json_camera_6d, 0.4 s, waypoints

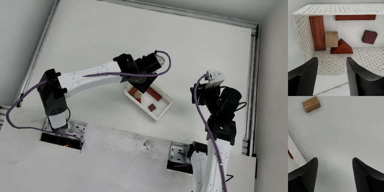R 224 -35 834, -22 -69 69, 97 -23 8, 52. L -14 -48 911, 22 3 97, 76 62 -19, 41. Camera 998, 0 -27 -96
{"right": {"position": [0.224, -0.035, 0.834], "rotation": [-0.101, -0.683, -0.723, 0.971, -0.228, 0.079], "gripper": 0.052}, "left": {"position": [-0.014, -0.048, 0.911], "rotation": [0.606, -0.787, -0.116, 0.763, 0.616, -0.194], "gripper": 0.041}}

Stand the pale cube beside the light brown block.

{"right": {"position": [0.224, -0.035, 0.834], "rotation": [-0.101, -0.683, -0.723, 0.970, -0.228, 0.080], "gripper": 0.052}, "left": {"position": [-0.020, -0.040, 0.917], "rotation": [0.624, -0.777, -0.088, 0.759, 0.629, -0.171], "gripper": 0.041}}
